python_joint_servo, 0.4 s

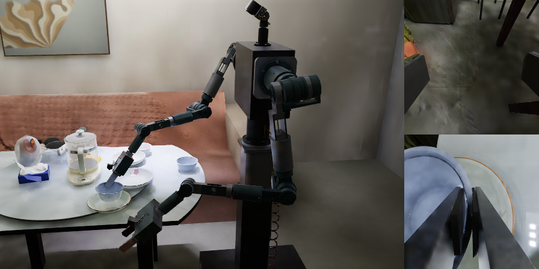R joints -60 105 73 -51 0 43 17, 708 0 80, 59 30 -75, 16 -95 -26, 5. L joints -80 -90 104 -102 16 45 -17, 607 397 63, 76 -1 -65, -2 -100 -1, 80. Torso joints 196. Base. Head -10 55. Camera 466 1512 852, -11 -93 -34, -99 11 0
right.servo_j([-1.042, 1.833, 1.266, -0.894, 0.005, 0.749, 0.293])
right.gripper.move(0.005)
left.servo_j([-1.397, -1.569, 1.809, -1.787, 0.271, 0.783, -0.299])
left.gripper.move(0.080)
torso.move(0.196)
base.move(0.000, 0.000, 0.000)
head.move(-0.174, 0.958)

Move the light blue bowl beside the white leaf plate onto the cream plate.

right.servo_j([-1.029, 1.828, 1.256, -0.856, 0.010, 0.718, 0.299])
right.gripper.move(0.000)
head.move(-0.172, 0.957)
